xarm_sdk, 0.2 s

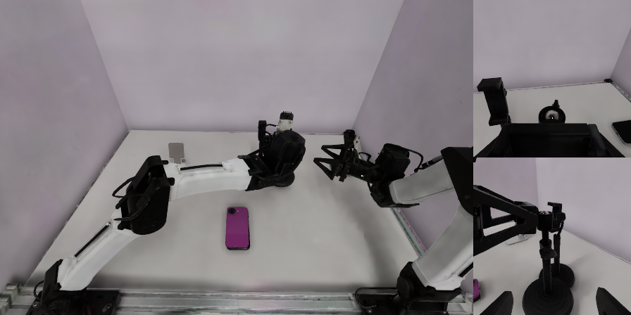R 379 -260 196, 57 82 -1, 82 -57 -1, 71. L 407 -140 236, 96 -23 -15, -23 -97 6, 71. Camera -175 8 661, 75 0 -66, 1 -100 1
right.set_servo_cartesian([378.6, -260.2, 196.2, -146.8, -89.3, 22.2])
right.set_gripper_position(636)
left.set_servo_cartesian([407.1, -139.6, 236.1, 159.4, -80.8, 7.2])
left.set_gripper_position(640)

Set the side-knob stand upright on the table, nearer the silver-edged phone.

right.set_servo_cartesian([375.4, -253.5, 181.8, -141.0, -89.5, 16.8])
right.set_gripper_position(627)
left.set_servo_cartesian([404.2, -145.6, 240.7, 150.5, -81.0, 14.9])
left.set_gripper_position(513)
